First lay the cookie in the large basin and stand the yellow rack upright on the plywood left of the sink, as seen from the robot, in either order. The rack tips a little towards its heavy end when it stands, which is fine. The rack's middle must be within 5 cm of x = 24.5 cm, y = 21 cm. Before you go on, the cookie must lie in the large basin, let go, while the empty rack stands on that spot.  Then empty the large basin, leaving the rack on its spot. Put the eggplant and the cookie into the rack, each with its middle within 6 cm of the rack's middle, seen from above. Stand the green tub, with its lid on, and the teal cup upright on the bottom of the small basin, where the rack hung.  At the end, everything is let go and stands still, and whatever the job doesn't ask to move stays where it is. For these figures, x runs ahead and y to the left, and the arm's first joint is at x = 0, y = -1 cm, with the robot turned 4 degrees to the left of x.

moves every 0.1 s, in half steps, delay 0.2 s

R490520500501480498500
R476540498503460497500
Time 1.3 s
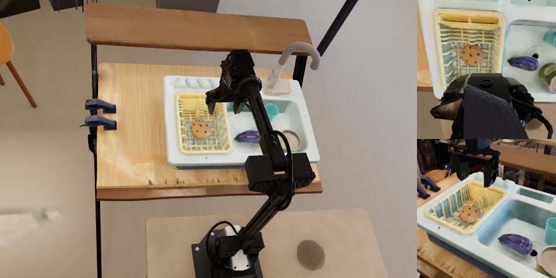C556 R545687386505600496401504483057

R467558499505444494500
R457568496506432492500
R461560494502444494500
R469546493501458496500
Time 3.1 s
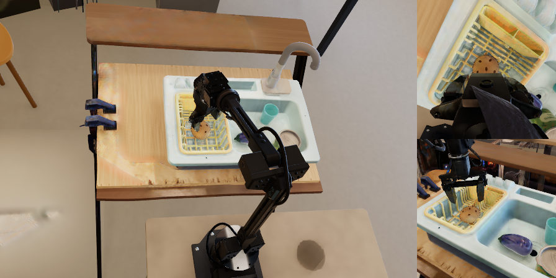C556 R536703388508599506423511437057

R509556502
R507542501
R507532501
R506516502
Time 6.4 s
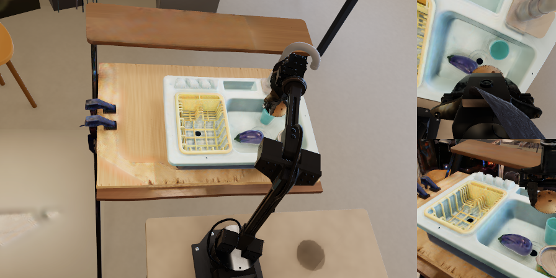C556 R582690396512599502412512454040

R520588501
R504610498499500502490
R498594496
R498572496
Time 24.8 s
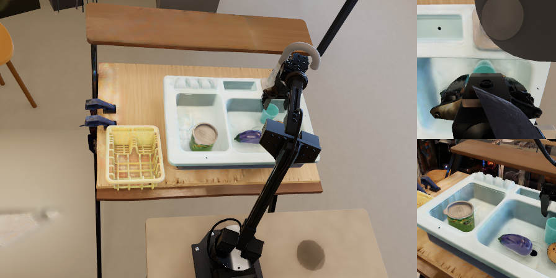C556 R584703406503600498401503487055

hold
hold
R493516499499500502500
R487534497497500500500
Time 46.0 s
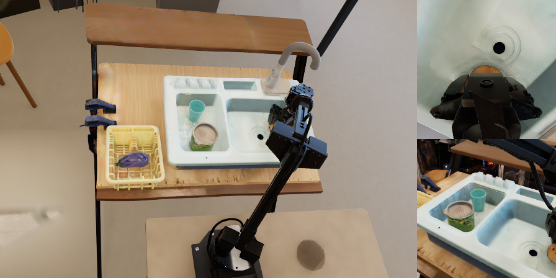C556 R590718397500600501566501425055

R499502502501500498472
R499502502501500498472
R499500502503500500484
R500502500503500500485
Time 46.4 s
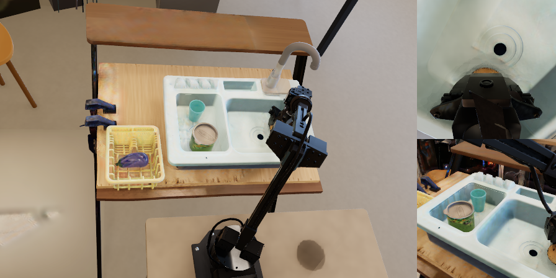C556 R590719397500600500566501425044

R500502500500500500485
hold
hold
hold
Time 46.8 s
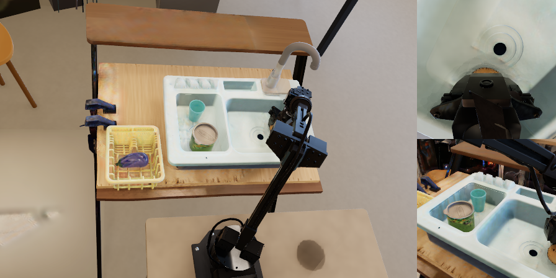C556 R590720397500600501566501425044

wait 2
R499486504
R498472506503500500490
R500456503
R500446500
R497418497503500497490
R488400493
R456424482501520496490
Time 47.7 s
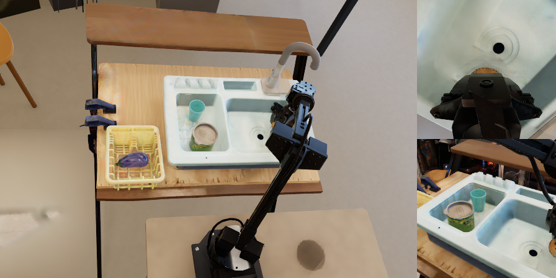C556 R590713397499600500566500425044

R425454472504540495490
R403478464501550498490
R398486463501558498490
R398490463501558496490
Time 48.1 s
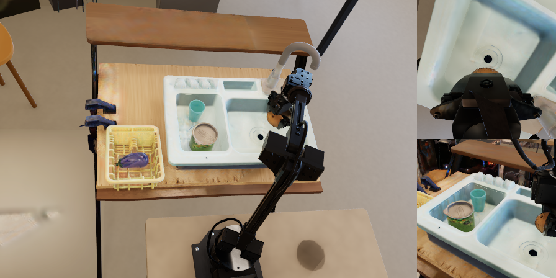C556 R579701393499600501548501412044

R398494463503558497490
R397494465504556495490
R401494463503558497490
R400494464503558497490
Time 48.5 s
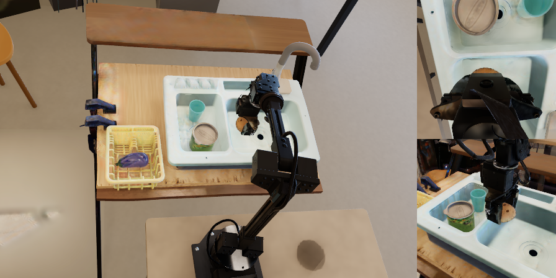C556 R559700385500600499501499400044

R398494463503556497490
R397496462503556497490
R397496462503556497490
R400496462503556497490
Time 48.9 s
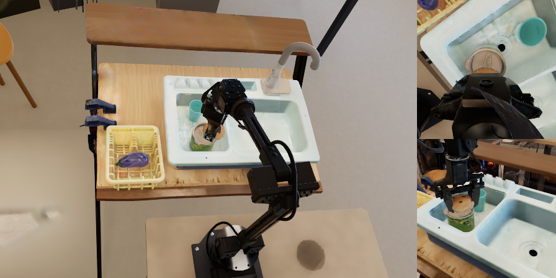C556 R538700378501600498453499412044

R400498462503556497490
R400498462503556497490
R397498462503556497490
R401508460501550498490
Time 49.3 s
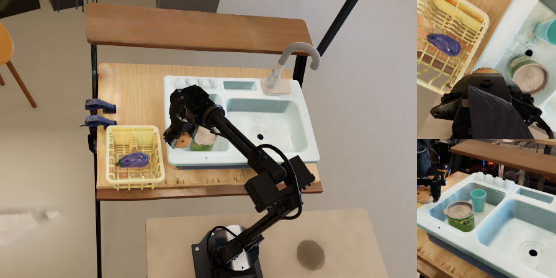C556 R519699369501600498417500445044

R405514458501546498490
R438548459500524497490
R464580462500500497490
R490580471
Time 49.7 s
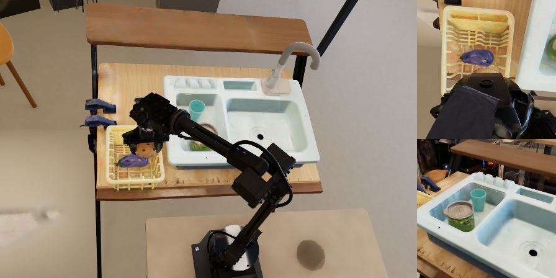C556 R500701362500600498402500480044

R502568478
R504546485
R503532490
R500516497
